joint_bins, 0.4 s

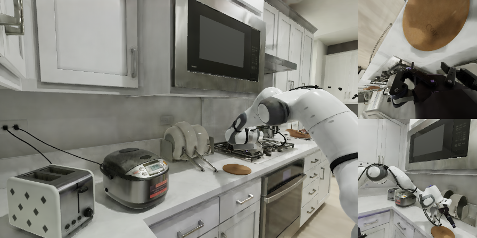R joints -13 40 -24 -90 12 161 6, 689 -471 96, 39 -40 -83, 71 70 0, 87. Camera 1 592 440, 79 -61 -9, -62 -79 1

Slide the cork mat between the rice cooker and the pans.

123 146 131 153 130 112 133 254
